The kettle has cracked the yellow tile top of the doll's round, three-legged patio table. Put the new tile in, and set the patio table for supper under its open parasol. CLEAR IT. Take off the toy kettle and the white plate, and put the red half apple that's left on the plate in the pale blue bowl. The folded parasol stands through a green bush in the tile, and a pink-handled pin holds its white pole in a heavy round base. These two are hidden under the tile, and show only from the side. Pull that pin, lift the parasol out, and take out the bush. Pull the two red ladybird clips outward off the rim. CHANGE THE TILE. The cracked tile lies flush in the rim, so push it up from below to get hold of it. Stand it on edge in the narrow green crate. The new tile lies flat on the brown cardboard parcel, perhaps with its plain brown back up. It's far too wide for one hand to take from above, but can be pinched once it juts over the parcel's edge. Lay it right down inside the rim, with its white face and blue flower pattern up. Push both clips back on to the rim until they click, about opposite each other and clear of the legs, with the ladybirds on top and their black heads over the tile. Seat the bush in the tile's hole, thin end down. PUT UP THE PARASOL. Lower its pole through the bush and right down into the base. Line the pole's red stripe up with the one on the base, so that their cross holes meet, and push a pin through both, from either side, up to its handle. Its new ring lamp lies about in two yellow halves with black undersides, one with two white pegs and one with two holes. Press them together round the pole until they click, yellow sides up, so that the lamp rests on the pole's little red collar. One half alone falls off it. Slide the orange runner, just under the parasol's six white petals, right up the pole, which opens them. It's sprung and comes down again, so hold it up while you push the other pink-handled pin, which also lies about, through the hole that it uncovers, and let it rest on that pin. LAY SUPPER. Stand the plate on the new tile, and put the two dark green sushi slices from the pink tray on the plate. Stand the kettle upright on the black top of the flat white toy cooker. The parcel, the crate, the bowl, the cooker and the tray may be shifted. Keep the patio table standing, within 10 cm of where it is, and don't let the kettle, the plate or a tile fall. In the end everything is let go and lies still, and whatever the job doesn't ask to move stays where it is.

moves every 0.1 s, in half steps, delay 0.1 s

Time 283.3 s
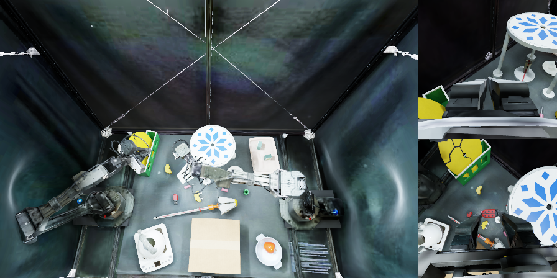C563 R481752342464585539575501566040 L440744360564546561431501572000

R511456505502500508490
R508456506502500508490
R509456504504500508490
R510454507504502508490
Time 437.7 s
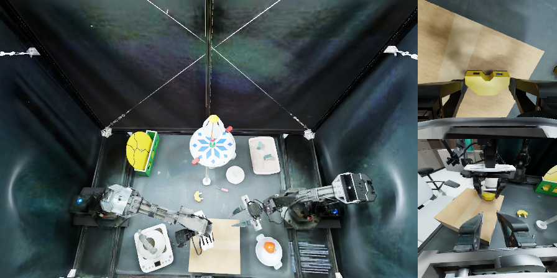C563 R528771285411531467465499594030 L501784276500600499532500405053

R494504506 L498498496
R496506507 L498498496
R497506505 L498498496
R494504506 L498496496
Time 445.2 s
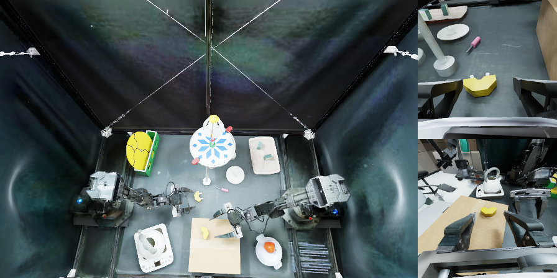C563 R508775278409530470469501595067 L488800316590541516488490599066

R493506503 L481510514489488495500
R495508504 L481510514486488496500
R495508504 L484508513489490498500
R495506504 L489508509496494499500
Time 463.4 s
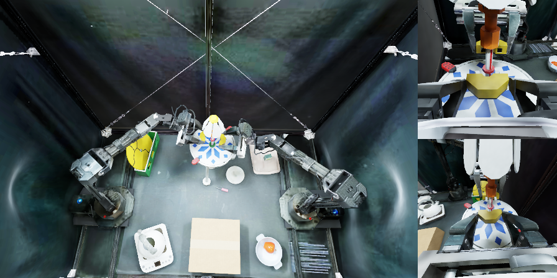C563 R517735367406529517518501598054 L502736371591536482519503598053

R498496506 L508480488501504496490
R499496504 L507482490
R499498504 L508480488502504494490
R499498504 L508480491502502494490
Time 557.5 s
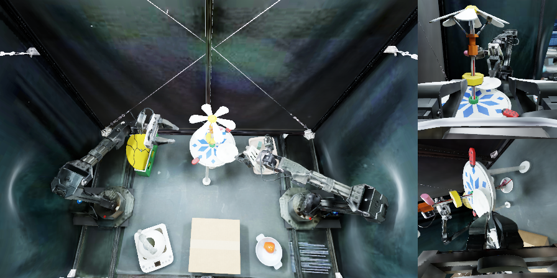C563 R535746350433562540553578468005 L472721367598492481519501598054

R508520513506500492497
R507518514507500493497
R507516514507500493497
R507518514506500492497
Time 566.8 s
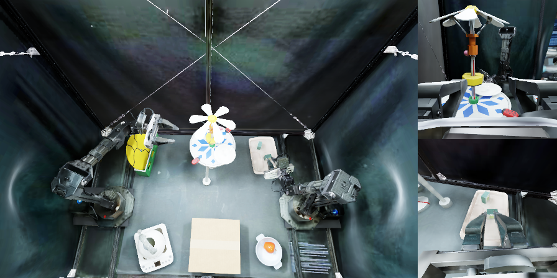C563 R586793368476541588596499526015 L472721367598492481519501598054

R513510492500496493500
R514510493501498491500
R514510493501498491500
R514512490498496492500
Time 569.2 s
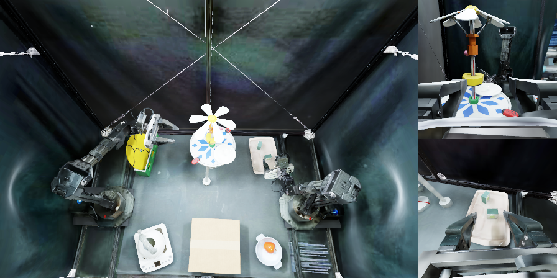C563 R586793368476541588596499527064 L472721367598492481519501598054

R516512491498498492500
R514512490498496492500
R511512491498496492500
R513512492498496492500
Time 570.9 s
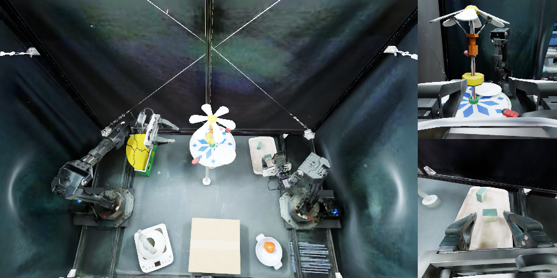C563 R588802374479541589597497525064 L472721367598492481519501598054

R506516499
R507514497
R507516497
R508514496
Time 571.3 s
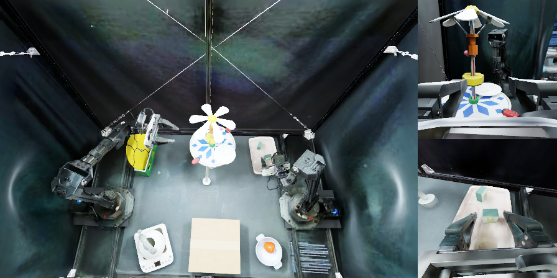C563 R587804376479541589597497525064 L472721367598492481519501598054

R506510494
R507506493
R508506491
R508506491
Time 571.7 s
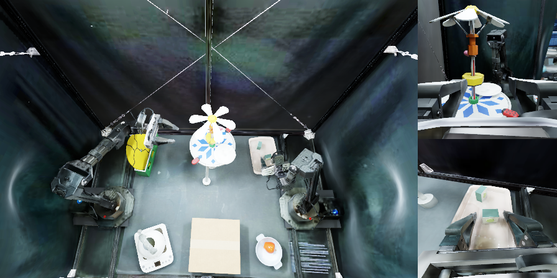C563 R587805376479541589597497525064 L472721367598492481519501598054

R507506490
R509506489
R507506490
R508508488
R509506489
R507506490
R507506490
R507506490
R508508488
R507506490
R507506490
R507506490
R507506490
R508506491
R507506490
R509506489
R508504491
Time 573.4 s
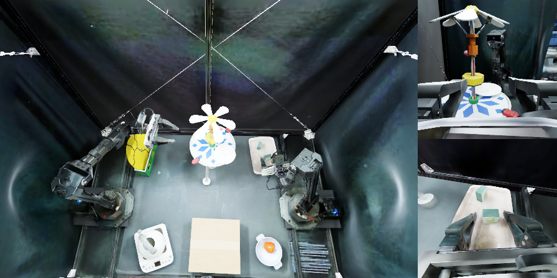C563 R587805376478540589597497525064 L472721367598492481519501598054

R508504491
R508506491
R508506491
R508506491
R508506491
R508504491497500498460
R508506491497500498460
R507504490497498498460
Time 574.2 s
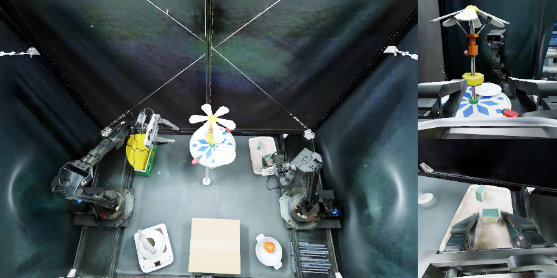C563 R587805376479541589597497525043 L472721367598492481519501598054

R508502491498498499466
R507502490497498498466
R506502492498498499466
R506502492
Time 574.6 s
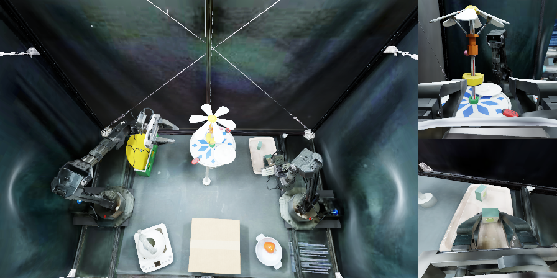C563 R587805376479541588597497525036 L472721367598492481519501598054

R506502492
R506502492
R508504491
R506502492
R507502493
R508502491
R508498491
R507488490
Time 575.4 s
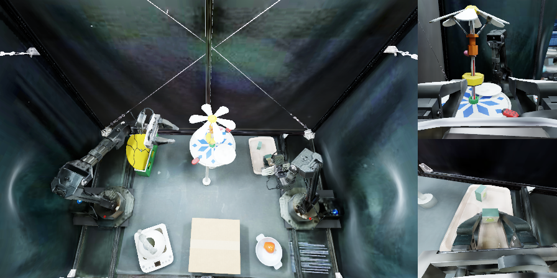C563 R587805376479541589597498524036 L472721367598492481519501598054

R508480491498496496490
R498466492499494494490
R490456493499494497490
R471440497498490499490
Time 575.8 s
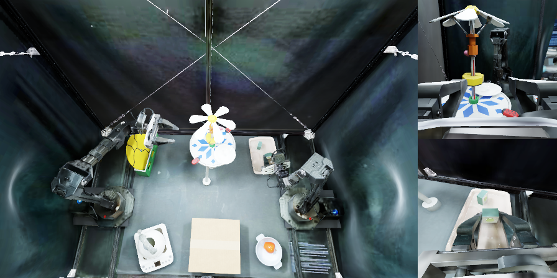C563 R586800377478541589597497525036 L472721367598492481519501598054

R452432500498486499490
R428416500498478499490
R415408498499474502490
R425418493499474502490
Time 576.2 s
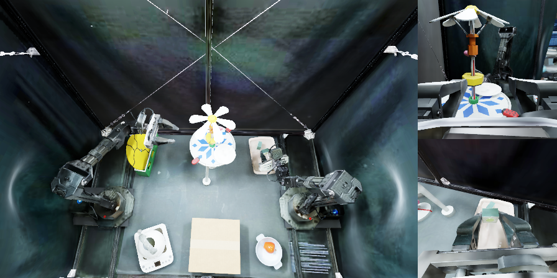C563 R578787378471542586594497533036 L472721367598492481519501598054

R441434492499476502490
R451442494500478500490
R454444493501478498490
R445424490503468499490
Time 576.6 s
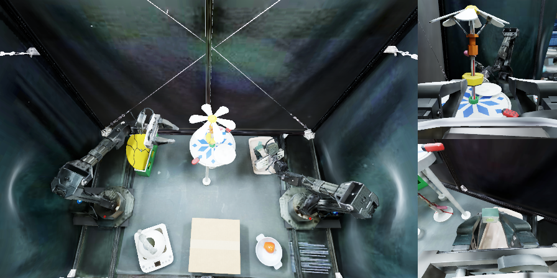C563 R567775377459542581589499545036 L472721367598492481519501598054

R436408484504460501490
R437400480507456500490
R441402477507454497490
R445412471506456494490
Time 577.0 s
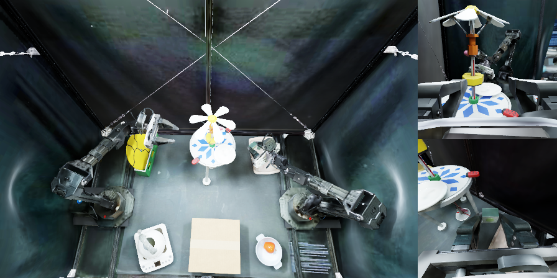C563 R555759373440540569576501565036 L472721367598492481519501598054

R466446482507468497490
R468448483504468501490
R459448478499464504490
R450442467499458504490
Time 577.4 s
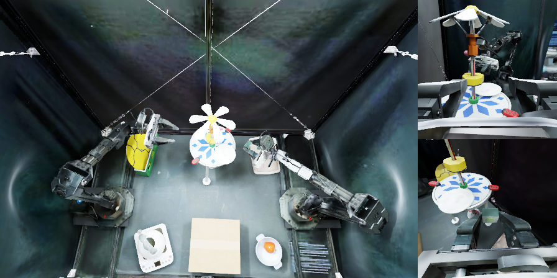C563 R547748367427540555559497581036 L472721367598492481519501598054

R454460467500464500490
R463476473501472498490
R468488479502476497490
R468490479504476498490
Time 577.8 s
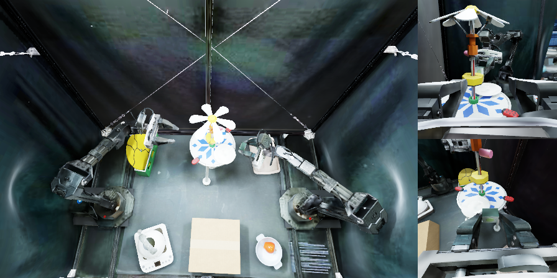C563 R540741361416539538541499591036 L472721367598492481519501598054

R456494468503468499490
R444498461503462499490
R438508463501464498490
R441510473503472499490
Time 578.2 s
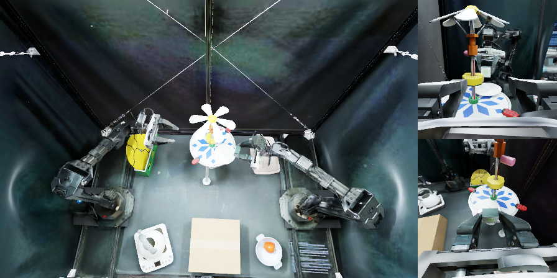C563 R532739356410538522523498597036 L472721367598492481519501598054

R459510485503484499490
R464506496500492500490
R468506505
R467508507
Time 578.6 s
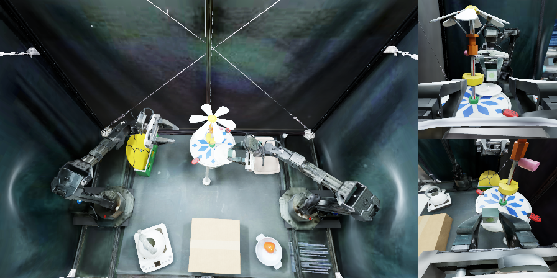C563 R525740353408538513514499599036 L472721367598492481519501598054

R478506504
R481504504
R483506508
R481506507
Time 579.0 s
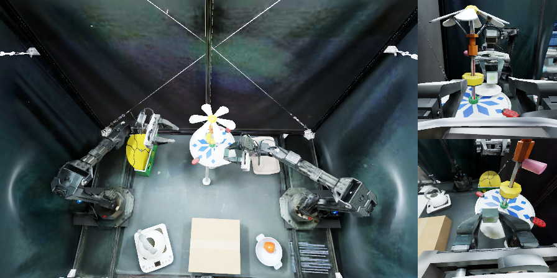C563 R521741353408538513514499599036 L472721367598492481519501598054

R481506507
R485504504
R488504504
R488504504
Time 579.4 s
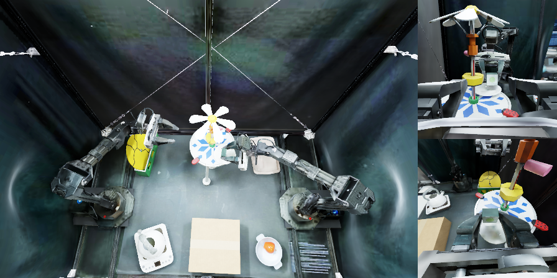C563 R518741354408538513514499599036 L472721367598492481519501598054

R491506503
R493504503
R496504502
R498504503
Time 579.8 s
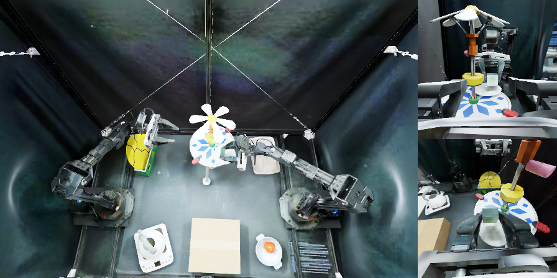C563 R517741354408538513513499599036 L472721367598492481519501598054

R498504503
R498504503
R498502503
R498502503
R498504503
R498502503
R498504503
R498504503
R496504502
R498504503
R498504503
R498502503
R498504503
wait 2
R499502502
hold
R498502503
R499504502
R499504502
R499504502
R498504503
R498506506
R499510509502500497490
R498512513502502497490
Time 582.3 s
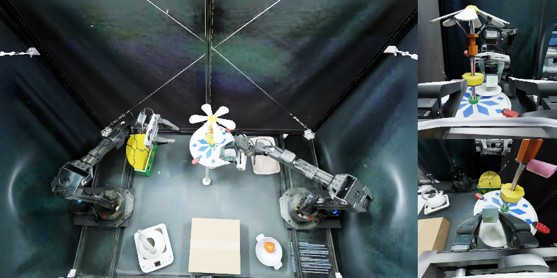C563 R517742354408538513513498599036 L472721367598492481519501598054

R501512517502504497490
R501512517502504497490
R501510517504504498490
R501510520505504496490
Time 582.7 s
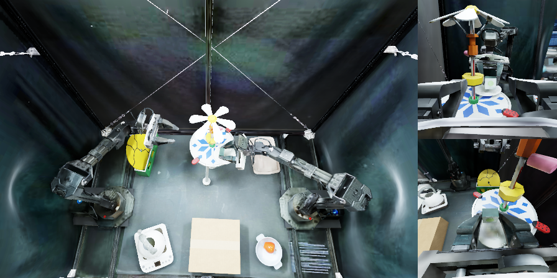C563 R516744356409539514514497599036 L472721367598492481519501598054

R504512519502504497490
R503510517
R502512516502504497490
R503512517
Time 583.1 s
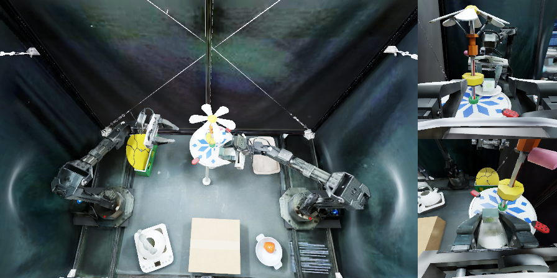C563 R516745357410541515515496599036 L472721367598492481519501598054

R503514514
R505518511
R504518508
R507524507
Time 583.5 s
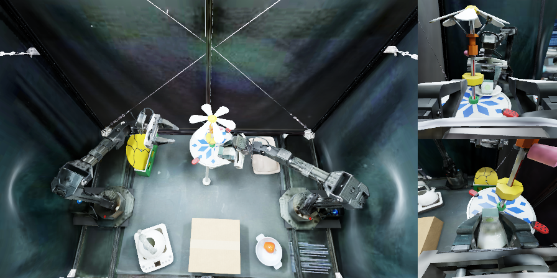C563 R516746358410540516515494599036 L472721367598492481519501598054

R507526504
R508528506
R508530506
R500500500500500500490
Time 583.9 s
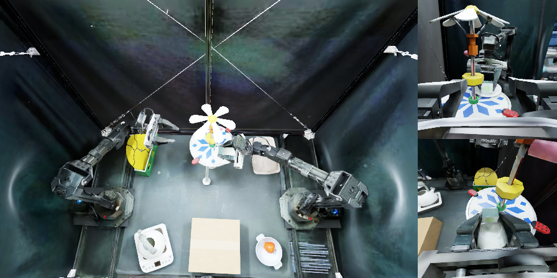C563 R515747358409539517516494599036 L472721367598492481519501598054

hold
R502502504
hold
R501502503
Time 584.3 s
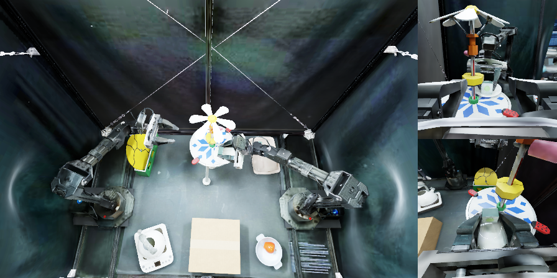C563 R515747359409539517516494599036 L472721367598492481519501598054

R503502502
R503504502
R507504500497502498490
R510504499495502497490
R512506501494502494490
R513508502496502495490
R511508502
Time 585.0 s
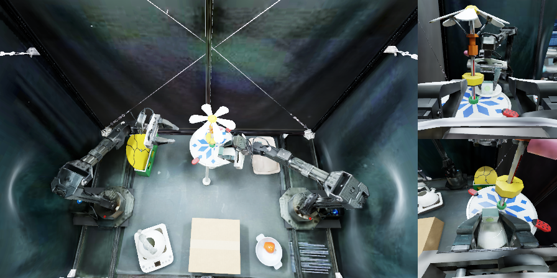C563 R516747358410541517517497599036 L472721367598492481519501598054

R511512502
R511516502
R509518501
R500500500500500500490
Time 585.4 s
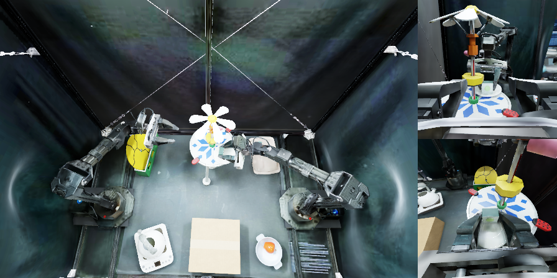C563 R516747358410540517517497599036 L472721367598492481519501598054

hold
hold
hold
R500502500500500500524
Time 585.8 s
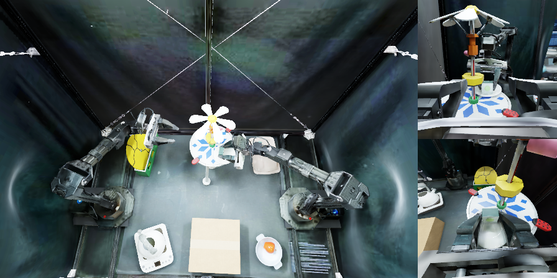C563 R516747358410540517517497599036 L472721367598492481519501598054

R500502500500500500524
R500502500500500500520
hold
hold
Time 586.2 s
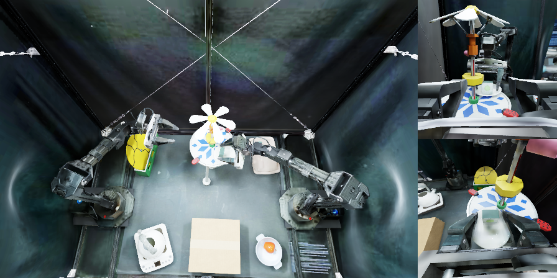C563 R516747358410540517517497599058 L472721367598492481519501598054

hold
hold
hold
hold
R503502499
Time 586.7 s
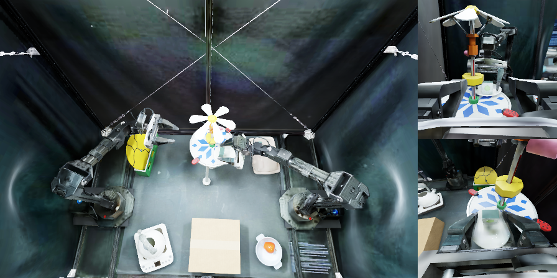C563 R516747358410540517517497599058 L472721367598492481519501598054

R504500501
R514496497
R522492496
R538482497
R552478501
R568478514499502502500
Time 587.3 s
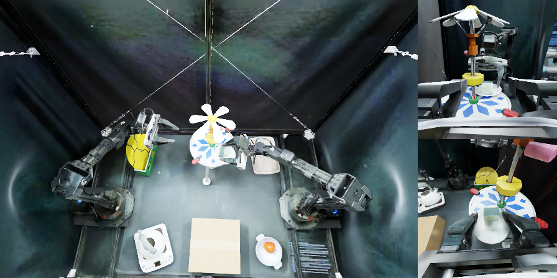C563 R519745357410540516516497599058 L472721367598492481519501598054

R578482523496500502500
R559490520
R557502523
R561510528
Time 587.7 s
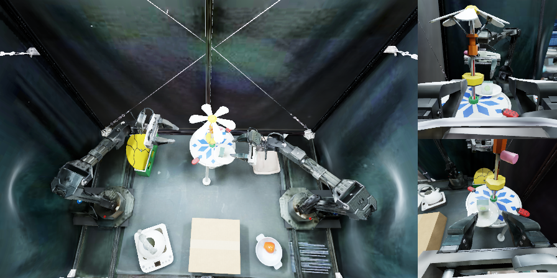C563 R530742360409539515516498599058 L472721367598492481519501598054

R568512535497502501500
R569524541496504499500
R565534536
R564544538494502498500
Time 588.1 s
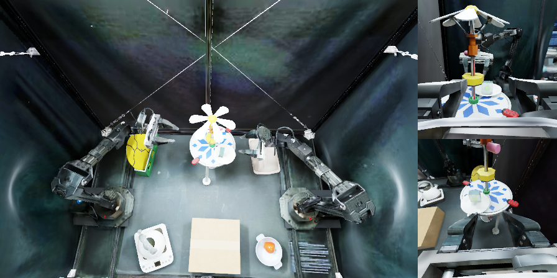C563 R541744366409539515516498599058 L472721367598492481519501598054

R544534527494504498500
R539540524494504498500
R542550523
R553560533494502498500
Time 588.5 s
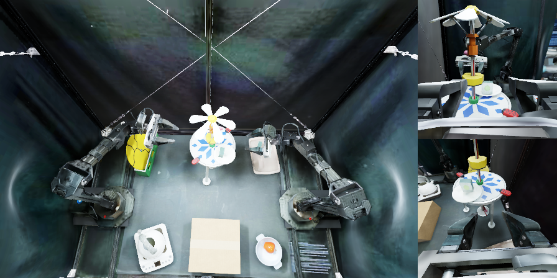C563 R549750371410540515516499599058 L472721367598492481519501598054

R542548528494504498500
R538550523494504498500
R541558522495504497500
R552566527495504497500
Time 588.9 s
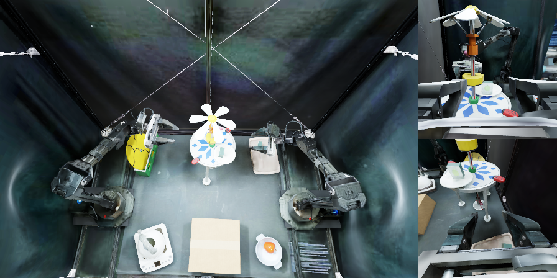C563 R556759376411542516517499599058 L472721367598492481519501598054

R541548522494504498500
R540550519494506498500
R541558518496504499500
R549566520496504499500
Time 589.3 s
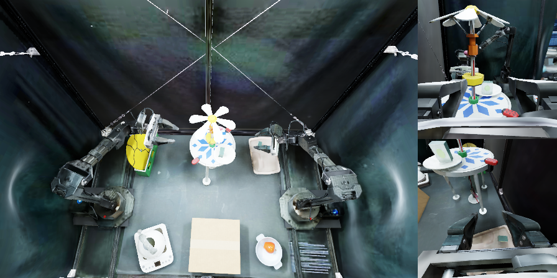C563 R563768381412544517519499598058 L472721367598492481519501598054

R539550517496506499500
R539550514496506499500
R543556514496506499500
R550562519494508501500
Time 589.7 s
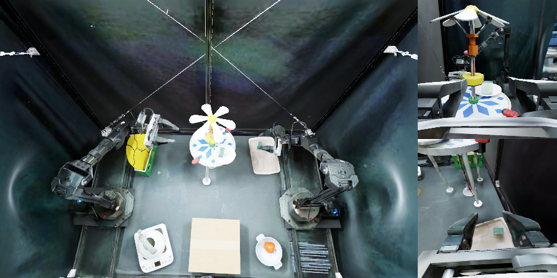C563 R570777385413545519521499598058 L472721367598492481519501598054

R542548513494506501500
R535542509497506501500
R529536507
R530534505497504501500
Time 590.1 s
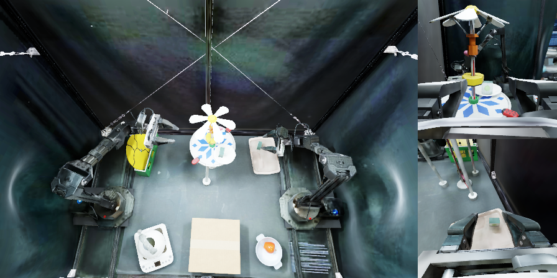C563 R577786388414546521523500597058 L472721367598492481519501598054

R526526505497506501500
R521520504
R518516502
R516516501
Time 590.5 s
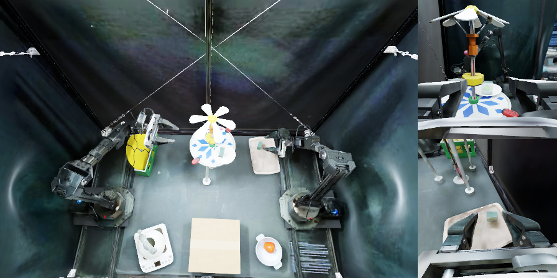C563 R580791389414547522525501597058 L472721367598492481519501598054

R515512503
R514510504
R515510503499504502500
R512508501
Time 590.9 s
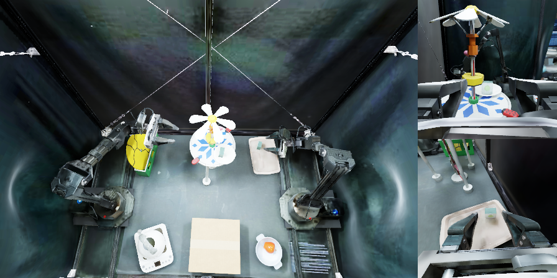C563 R582793389414547522526501597058 L472721367598492481519501598054

R509502501
R505500496
R504498498
R504500498
R504498498
R504498498
R504498498
R504498498
R504498498
R504498498
R504498498
R504498498
R504498498
R503500495
R504498498
R504498498
R504498498
R504498498
R504498498
R504498498
R504498498
R504498498
R504500498
R504498498
R502498497
R503502499
R498506499
R496510499
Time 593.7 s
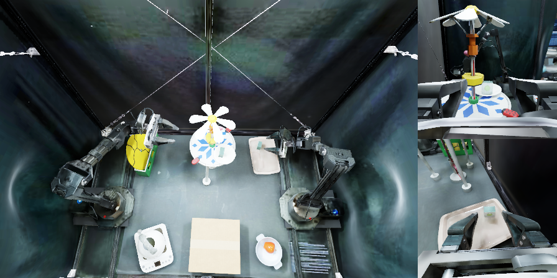C563 R583794390415547523527501596058 L472721367598492481519501598054

R492510502
R488510499
R485510497
R489508498
